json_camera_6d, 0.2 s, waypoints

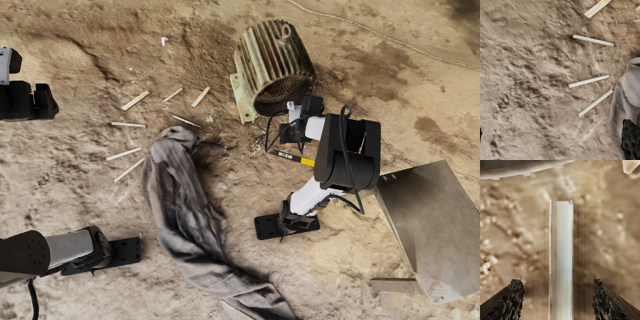R 175 -94 911, -15 -4 99, 99 -6 14, 50. L -434 -104 509, -17 -4 98, 98 -11 17, 94. Camera 778, 10 -42 -90
{"right": {"position": [0.175, -0.094, 0.911], "rotation": [-0.058, -0.997, -0.048, 0.987, -0.065, 0.145], "gripper": 0.050}, "left": {"position": [-0.434, -0.104, 0.509], "rotation": [-0.100, -0.993, -0.058, 0.980, -0.108, 0.169], "gripper": 0.094}}

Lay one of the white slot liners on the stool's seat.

{"right": {"position": [0.175, -0.093, 0.912], "rotation": [-0.059, -0.997, -0.041, 0.987, -0.064, 0.146], "gripper": 0.010}, "left": {"position": [-0.434, -0.104, 0.509], "rotation": [-0.099, -0.993, -0.058, 0.980, -0.108, 0.169], "gripper": 0.094}}
